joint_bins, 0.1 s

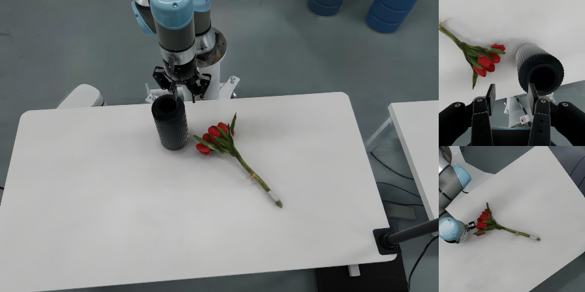R joints 131 -83 -104 -83 89 27, 419 185 287, 0 0 -100, 24 -97 0, 46. Camera 825 457 976, -40 -17 -90, -41 91 1

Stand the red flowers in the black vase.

131 123 127 134 128 118 134
